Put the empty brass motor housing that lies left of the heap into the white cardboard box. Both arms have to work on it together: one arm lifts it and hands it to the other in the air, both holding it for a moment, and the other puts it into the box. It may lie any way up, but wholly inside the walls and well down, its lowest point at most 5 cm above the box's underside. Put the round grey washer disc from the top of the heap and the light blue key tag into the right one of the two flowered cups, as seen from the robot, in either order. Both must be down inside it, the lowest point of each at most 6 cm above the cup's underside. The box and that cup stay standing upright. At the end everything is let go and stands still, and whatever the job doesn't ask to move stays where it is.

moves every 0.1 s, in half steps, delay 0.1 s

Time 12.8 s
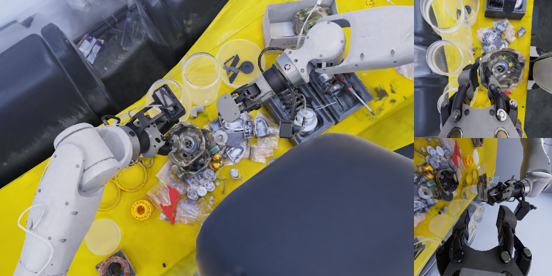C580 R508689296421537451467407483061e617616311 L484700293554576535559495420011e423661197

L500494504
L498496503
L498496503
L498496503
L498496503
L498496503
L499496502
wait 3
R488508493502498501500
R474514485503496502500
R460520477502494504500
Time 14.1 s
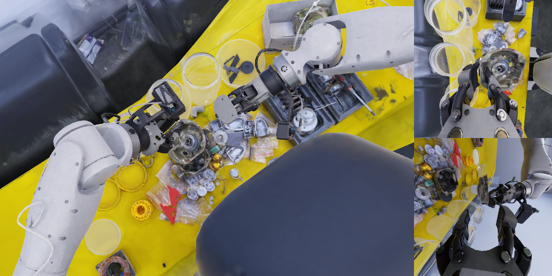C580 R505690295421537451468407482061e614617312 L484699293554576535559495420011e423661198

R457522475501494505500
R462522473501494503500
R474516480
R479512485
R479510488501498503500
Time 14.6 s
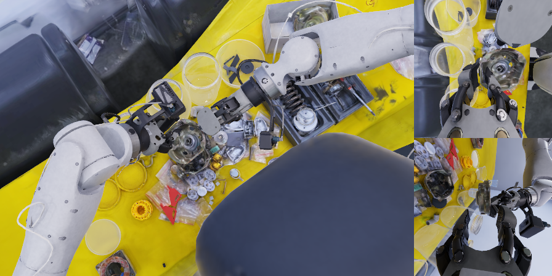C580 R497694290422535449471406480061e604618316 L484699293554576535559495420011e423661198

R482508487
R487508490
R489506491
R491504495
R491504495
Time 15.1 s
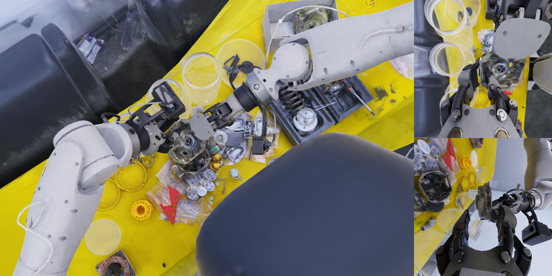C580 R494696288422534448472406480061e600620318 L484699293554576535559495420011e423661198

R491504495
R491504495
R491504495
R495502497500498500460
R497500498500498500460
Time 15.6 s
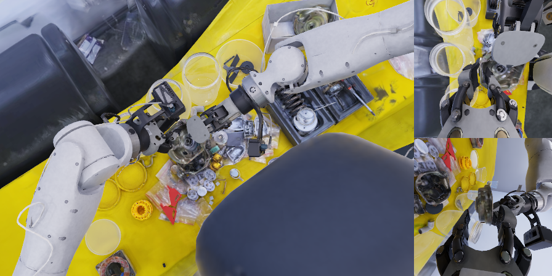C580 R492697287422535448472406480049e598620318 L484699293554576535559495420011e423661198

R497500501500500500460
R500500500500500500471
R500498500500500500473
R500498500500500500473
R500498500502500501473
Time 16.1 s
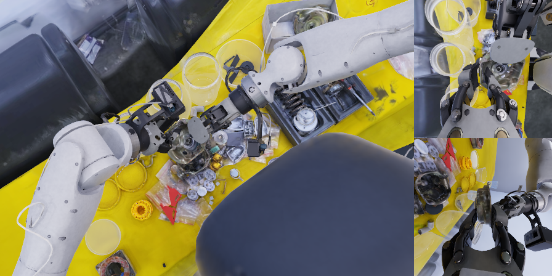C580 R492697287422535448471406480028e598620318 L484699293554576535560495420011e423661198

hold
hold
hold
hold
L502500501498500499520
L500502500498500499520
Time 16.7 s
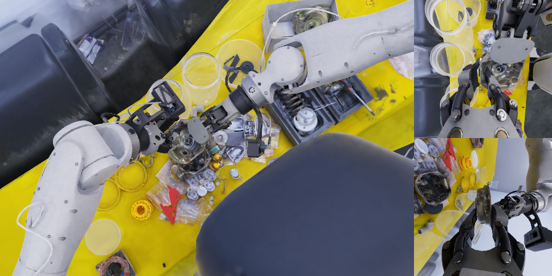C580 R492697287422535448472406479028e598620318 L484699293554576535559495420013e423661198

L500502500500500500516
L497502501
L497504501
L498504499
L498502499
L491494495
L485486491
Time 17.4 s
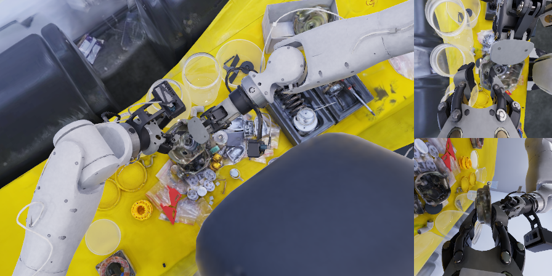C580 R492697287422535448472406479028e599620318 L484698293555576535559494420029e422661197

R511496509496506495490 L471470485498496499500
R523490516493512491490 L466460480496494495500
R539484528489522487490 L465464477490484489500
R552478538487530483490 L468474476483478485500
R552482542487534483490 L470482476480476483500
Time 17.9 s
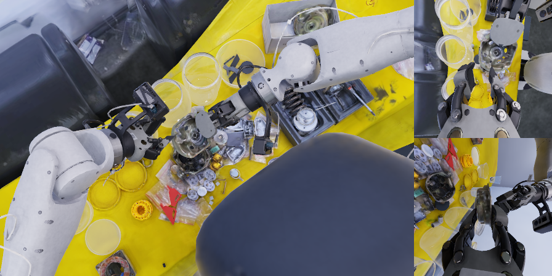C580 R499695291419540457460409490028e608618314 L477690288558574535566483427029e419657191

R546486541486534485490 L472486477479474481500
R542492539485534482490 L473488475479474481496
R539492540487534483490 L474488473477474480500
R539490537486532485490 L474488473477474480500
R540492538486532485490 L473488475479474481500
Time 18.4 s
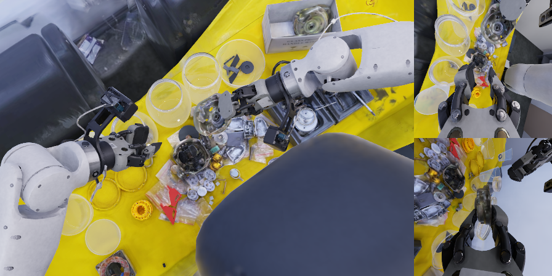C580 R510693301417549476446417515028e627620304 L471686282563569535575457449026e417653183

R539492540487534483490 L474488473479474481500
R538490539486534485490 L474488473479474481500e492476458
R536488537486532485490e556566445 L476490474479474481495e493476461
R536490537486534485490e549606436 L477492477477474480495
R534488536488534486490 L490500485477474480500
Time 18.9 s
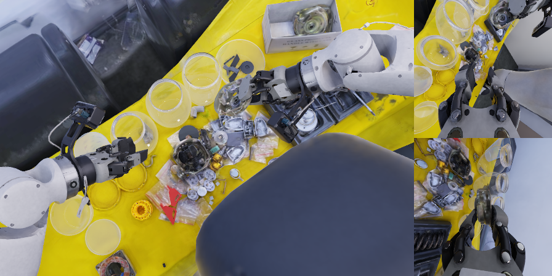C580 R522694311423564493439432541028e641632292 L466682277568564537573436477022e416650175

R528482535487534490490 L500508493479474481500
R533484538486532489490 L509514496480474479500
R538494534486532485490e506502490 L513516498478474478500
R537500540487532483490e503474506 L514518499477474480500
R537504540486530480490 L516518500477476480500
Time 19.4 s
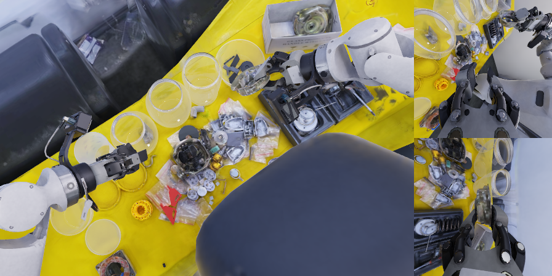C580 R530691320432573506449446567028e644644285 L467684277569558542561421508021e416650171

R532508549487530478490 L516518500480476479495
R527508553487530478490 L516518500480476479495
R527508556488530477490 L511514497485484486500
R527508556488528477490 L506508497491490492500
R527508556488528477490 L503504499496494495500
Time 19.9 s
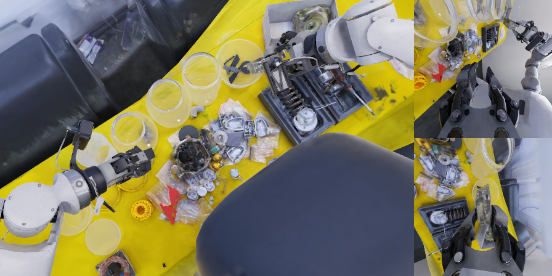C580 R537693333448584512463464586028e640630293 L470688277570555546546416529017e417652169

R529510557488530477490 L501504498
R528512554488530477490
R528510554488530477490
R527508556487530478490
R527508556487530478490
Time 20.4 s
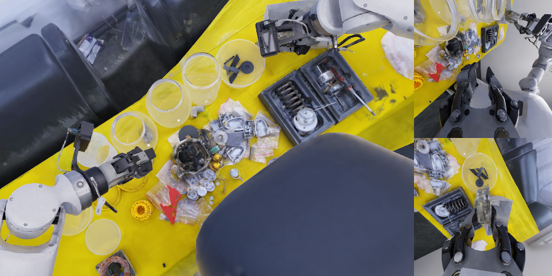C580 R543695346467593513485481597028e630614301 L470688277570554547545416530017e418652168

R527508556488530477490
R525508556488528477490
R525508556487528478490
R523508551489528479490
R515506534492518486490
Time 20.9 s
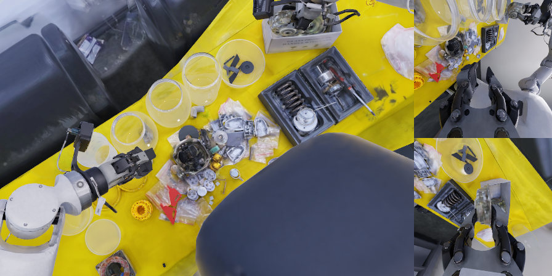C580 R550696360487599507511494599028e616606308 L470688277570554547545416530017e418652168

R510504527494512490490
R511504525493514489490
R509504524494514490490
R507504520496510491490
R505504515495508492490
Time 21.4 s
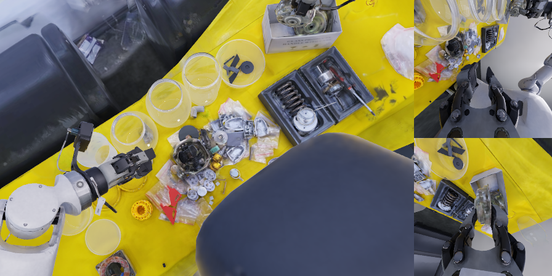C580 R552697366495600503523498597028e607605311 L470688277570554547545416530017e418652168

R502502508
R500502507498502496490
R501502505498502496490
R502502508499504495490
R502502508498504496490
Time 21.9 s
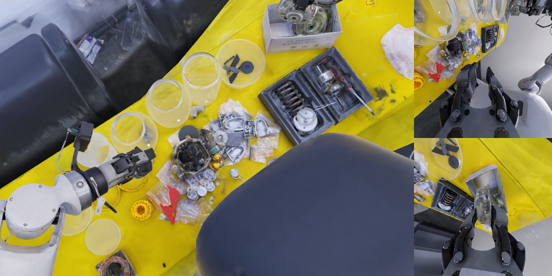C580 R554698368498600501528499596028e604605313 L470688277570554547545416530017e418652168

R501500510498504496490
R501500505
hold
hold
hold
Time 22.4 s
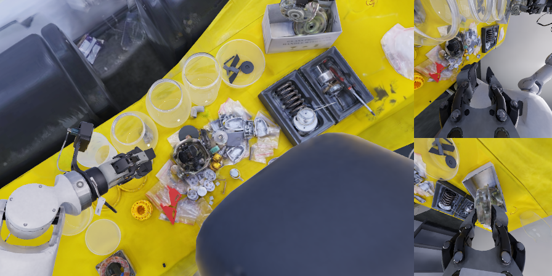C580 R554698369500600500530500595028e602606314 L470688277570554547545416530017e418652168

hold
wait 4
R496518502
R492536505
R496560502
R499572502
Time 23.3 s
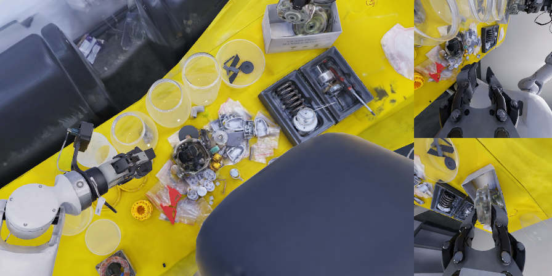C580 R553704370499600500529500596028e600608315 L470688277570554547545416530017e418652168

R501558498
R503550499
R501548503
R503548499
R501536498
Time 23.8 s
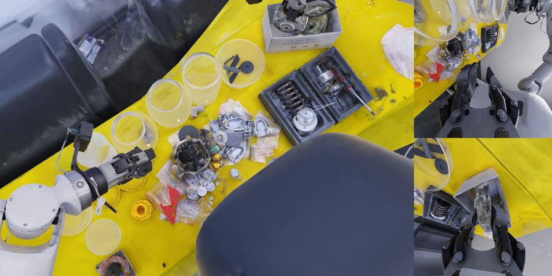C580 R553717370500600500529500596028e596614317 L470688277570554547545416530017e418652168

R500528500
R501524503
R502522501
R502516501
R502512501
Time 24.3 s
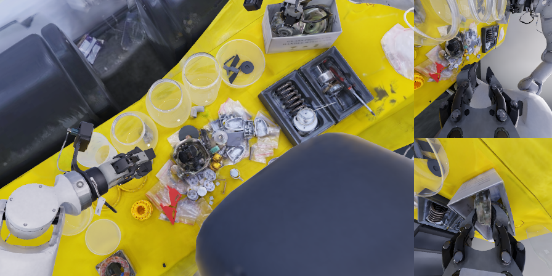C580 R553723370500600500529500596028e594617318 L470688277570554547545416530017e418652168

R501510503
R502512501
R502512501
R502512501
R501506503501500498514
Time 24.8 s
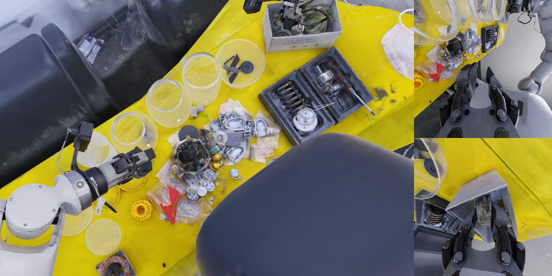C580 R553725370500600500529500596028e594619319 L470688277570554547545416530017e418652168

R501502503501500498511
R501500503500500500509
hold
hold
hold
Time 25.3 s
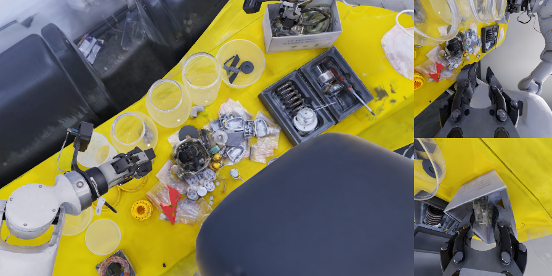C580 R553726370500600500529500596038e594618318 L470688277570554547545416530017e418652168

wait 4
R500486500
R500472500
R498450496500496500500
R498434492500494500500
R492444470501482503500
R488460449500472504500
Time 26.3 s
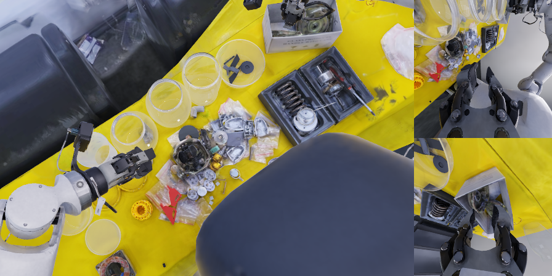C580 R552715367501600500523500597038e597613317 L470688277570554547545416530017e418652168

R485474431498466503500
R483476430498464503500
R489484452499476502500
R491486453499476502506
R490482443499468502506
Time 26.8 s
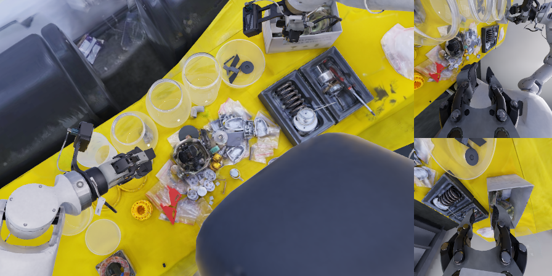C580 R549710353500600499496501600040e604608314 L470688277570554547545416530017e418652168

R489486452498476503500
R488486453499476502500
R488484442499468502500
R489488452499476502500
R480496456498478503500
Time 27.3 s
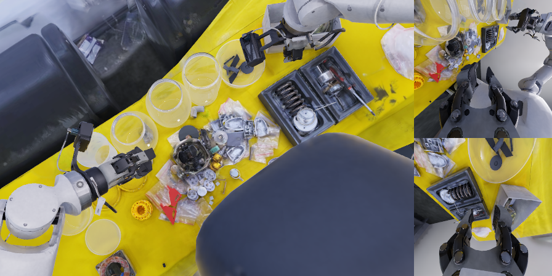C580 R546707339499600497472503596044e608605312 L470688277570554547545416530017e418652168

R470502445499470502500
R473502451499474502500
R470508452499474502500e491508507
R464514446499470502500e482510510
R467516446497474501500
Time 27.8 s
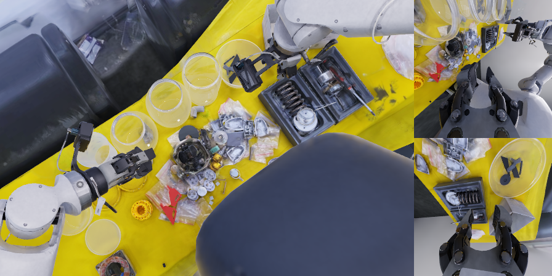C580 R539708328498600496450502587044e606606312 L470688277570554547545416530017e418652168

R468514448497474501500
R463516445499468502500
R468514448500472500500
R467516446498472499500
R461516444499470502500
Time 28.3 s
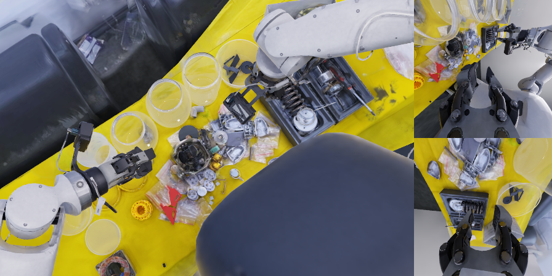C580 R531712316498600495432503573044e598607315 L470688277570554547545416530017e418652168

R466514447499474502500
R464518451500478500500
R457524451500480500500
R459526452498482499500
R459530459500490500500
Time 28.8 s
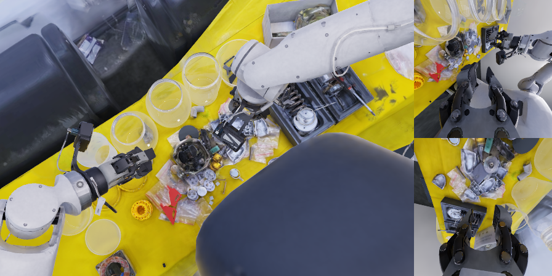C580 R522717303499600493419503559044e586609316 L470688277570554547545416530017e418652168

R457530467
R463528469
R469524477
R476520481
R486512489
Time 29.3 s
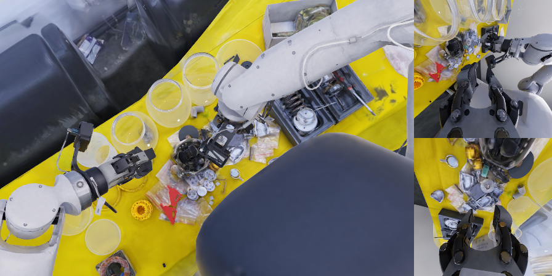C580 R514723297498600494419502558044e575612317 L470688277570554547545416530017e418652168

R487508490
R486508492
R487508490
R491508492
R490506494
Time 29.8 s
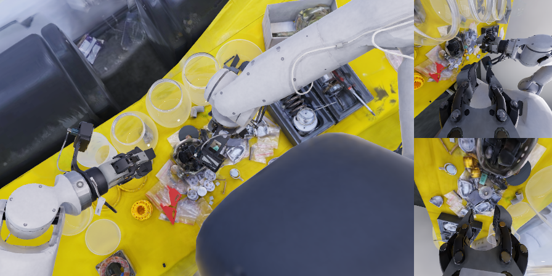C580 R511725295499600494418502558044e571614317 L470688277570554547545416530017e418652168

R490506494
R490504494
R492506493
R495504497
hold
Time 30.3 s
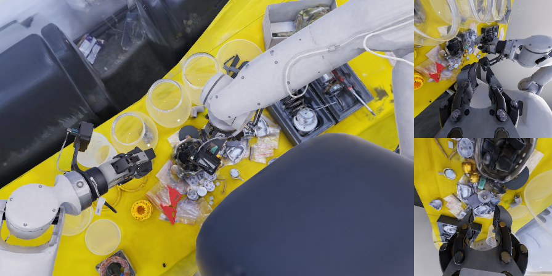C580 R509727294499600494418503558044e569615317 L470688277570554547545416530017e418652168

hold
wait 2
R497512498
R496524500
R498536496
R501538498502498501500
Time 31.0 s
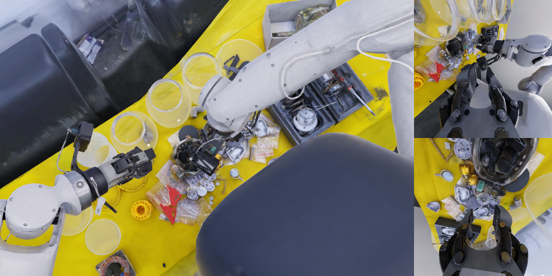C580 R508730294498600494418502558044e567617317 L470688277570554547545416530017e418652168

R501536498
R501528498e476502493
R501524498e475496492
R502516501
R501512503
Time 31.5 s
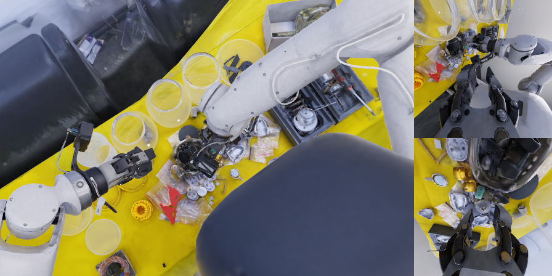C580 R508737294498600495418501557044e563620316 L470688277570554547545416530017e418652168

R500512500
R501514498
R501508498e482488492
R503508499e480486491
R501508505
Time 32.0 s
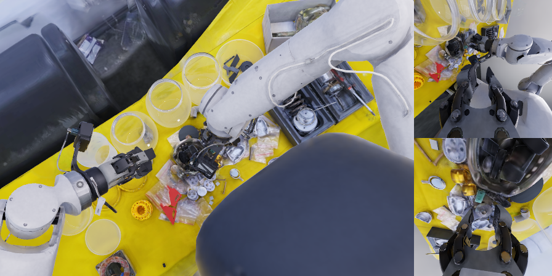C580 R508739293498600494418501557044e561620315 L470688277570554547545416530017e418652168

R501506503
R499504502500500500460
R502502501500500500460
R502504501502500501464e493494496
R502502501503500499464e493494496
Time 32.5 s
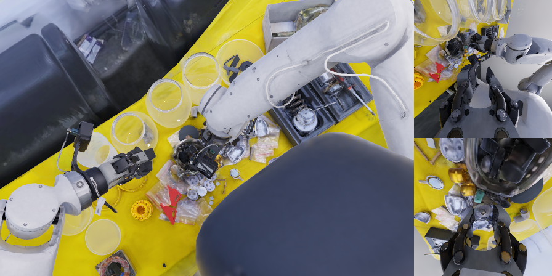C580 R508740293497600495418501557038e560619315 L470688277570554547545416530017e418652168

R503502502501500498464
R503502502
R503502502
R502502501
R502502501
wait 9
R502492501
R502482501
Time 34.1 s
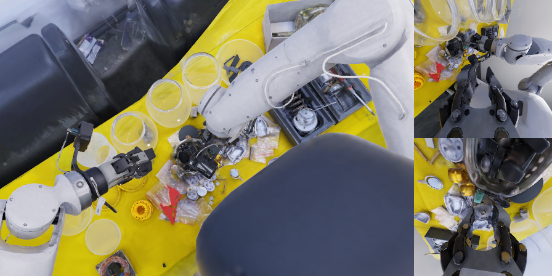C580 R508740294498600495418501557038e560618314 L470688277570554547545416530017e418652168

R495458497495504504490
R486440496492508509490
R470430492484512519490
R460426488479516524490
R456424488477518528490
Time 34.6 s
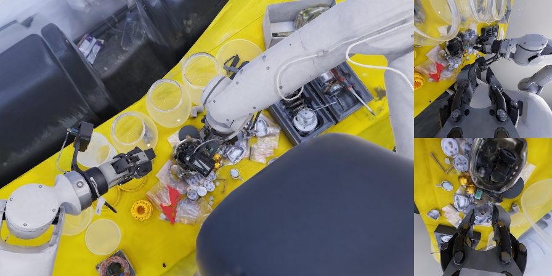C580 R503727291487598485422499563038e567613315 L470688277570554547545416530017e418652168

R456424488477518528490
R457426486475520527490
R457426486475520527490
R454426484477520528490
R451424485477520528490
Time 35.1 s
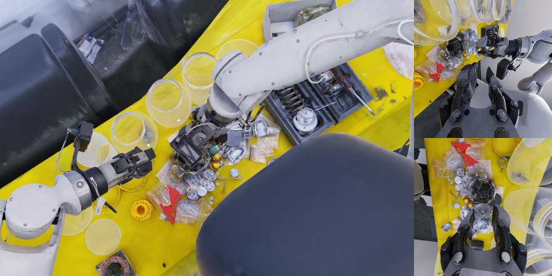C580 R492709287461587469434498575038e580611317 L470688277570554547545416530017e418652168

R443428478475518527490
R438432475477518528490
R451452476483514520490
R467466481487508513465
R483482490493504508484
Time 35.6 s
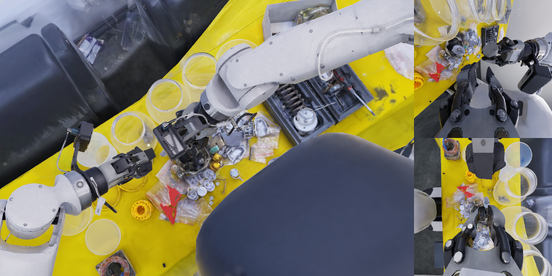C580 R480695281441571462445500583000e585613318 L470688277570554547545416530017e418652168

R494492499
hold
hold
hold
hold
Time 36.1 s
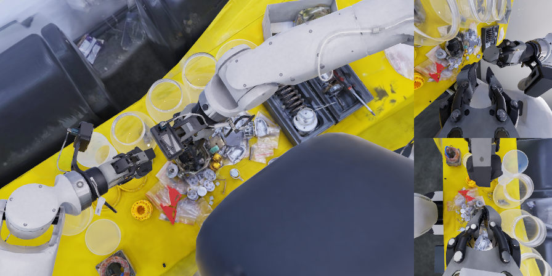C580 R479695281440570461446500584000e585614318 L470688277570554547545416530017e418652168

hold
hold
R501502498502494501514 L486494489
R499502497504490500507 L471486478
R499506497506484501506 L454480468
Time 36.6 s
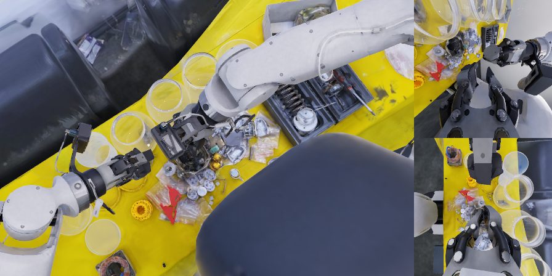C580 R479695281441570460443499582009e585614318 L468687275570554546545416530017e417649166

R500508493506480501500 L446478461
R500510493508480502500 L438478459
R499506495506486501500 L460486474
R499506495504486500505 L461486475
R500508493507480500505 L456480465
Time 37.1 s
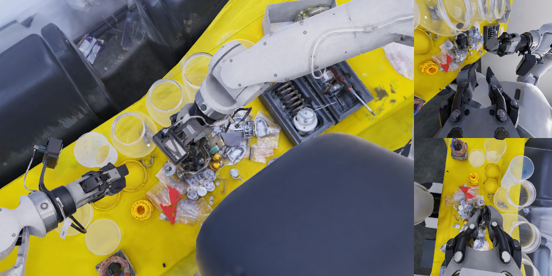C580 R479696280446571456432493573008e582614318 L457682267571554546545416529017e417641158

R500510493509476501500 L438478459
R499508495506484501500 L458486473
R499508495506484501500 L458486473
R501508491508478502500 L454480464
R500508493510476503500 L440476460
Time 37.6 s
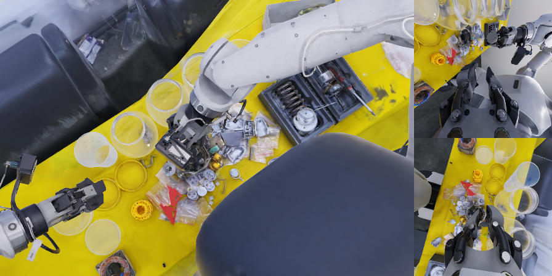C580 R479697279452573452420487559011e578614318 L445676258570554546545416529017e418634152

R499508495506484501500 L461486475
R500510493508480502508 L467490481
R502512489512468503508 L469486477
R500514488514462504509 L474490485
R497512489514464504505 L490496497
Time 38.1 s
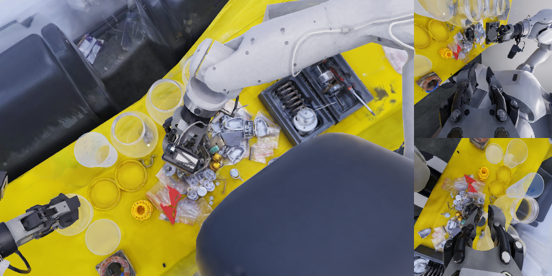C580 R480699278462577448409480537020e573614317 L436673252570554547545416530017e419629149

R498514487512464503507
R498514487514462504505e453484486
R498514487514464504506e450476482
R501514491517464503500
R500516493517464503505
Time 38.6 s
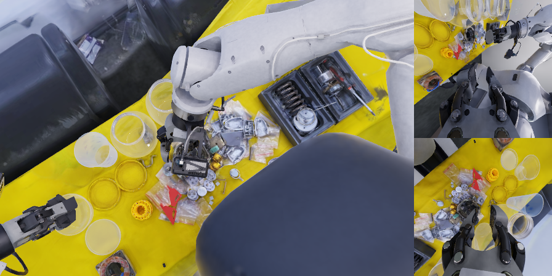C580 R480702275476582448404474504029e564613314 L436673252570554546545416530017e420628149

R498516492514462504500
R494520490514462504500e443478471
R493524491514464504500e440474464
R497526498518462501500
R495524497517462503500
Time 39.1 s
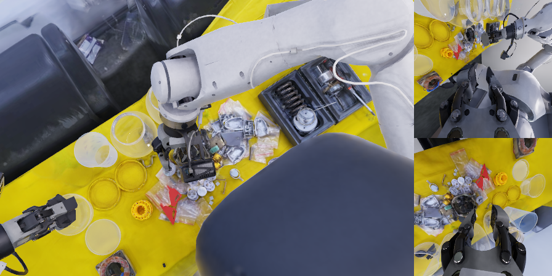C580 R480707274489587452409471469032e553610309 L436673252570554547545416530017e420628149

R491524495516464505506
R492524493514464504506
R494524494515462502506
R495526492515462502500
R493526491516464505500
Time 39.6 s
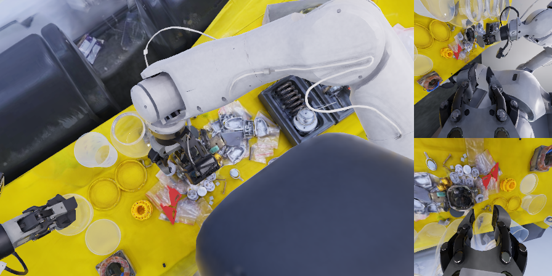C580 R478712273499592462426474438040e543610303 L436673252570554547545416530017e420628149

R492526493516464505500
R494524494514462504500
R494524494514462504500
R493528496517464503500
R493532496517464503500
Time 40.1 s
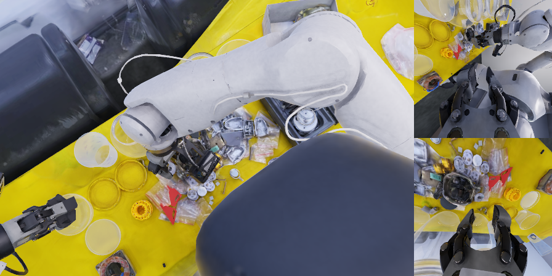C580 R476718273505597475451480415040e535611297 L436673252570554547545416530017e420628149

R492536498514464504500
R494536499512468503500e479526488
R496528500509476501500e488528497
R496522495504484500500
R495520497505484503500
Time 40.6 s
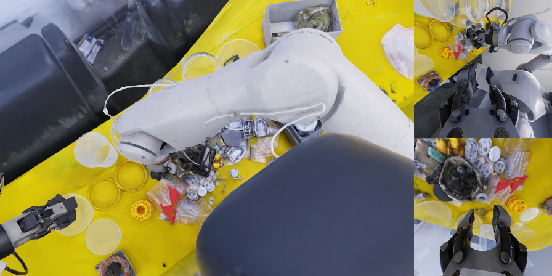C580 R475725273508599485474488404040e531614293 L436673252570554547545416530017e420628149

R497518498506486501500
R498516499504488500500
R497514498504490500500e496518502
R498510499504492500500e500518507
R498508496502494501500
